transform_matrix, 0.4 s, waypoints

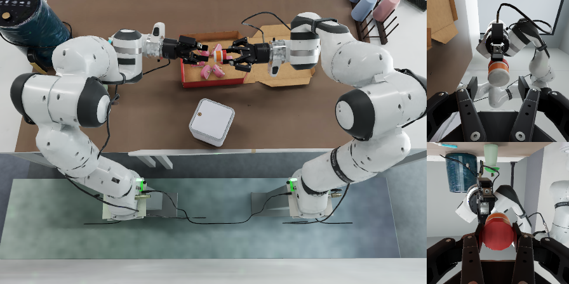R 433 -33 239, -8 100 0, -100 -8 0, 43. L 444 37 240, -17 -99 1, 1 1 100, 65. Camera -156 16 1131, 27 0 -96, -1 -100 0
right matrix: 0.003 -0.997 -0.079 0.433 -0.002 -0.079 0.997 -0.033 -1.000 -0.003 -0.002 0.239; gripper: 0.043
left matrix: 0.986 0.013 -0.169 0.444 -0.169 0.006 -0.986 0.037 -0.012 1.000 0.008 0.240; gripper: 0.065

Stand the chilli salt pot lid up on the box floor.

right matrix: 0.104 -0.982 -0.155 0.448 -0.132 -0.168 0.977 -0.029 -0.986 -0.081 -0.147 0.231; gripper: 0.002
left matrix: 0.970 -0.093 -0.225 0.479 -0.242 -0.239 -0.940 0.148 0.034 0.966 -0.255 0.224
